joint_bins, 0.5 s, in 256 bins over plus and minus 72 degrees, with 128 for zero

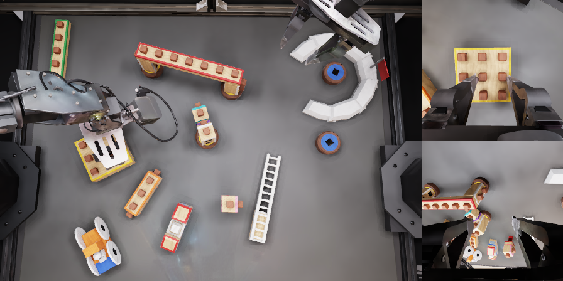R joints -50 3 11 22 72 61, 238 -152 190, -15 36 -92, -47 -85 -26, 50. L joints 22 7 33 0 66 -5, 94 232 52, -12 24 -96, 90 44 0, 45. Camera 3 0 712, 14 0 -99, 0 -100 0

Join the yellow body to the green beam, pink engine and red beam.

128 128 128 128 128 128 230 142 120 122 136 139 154 0
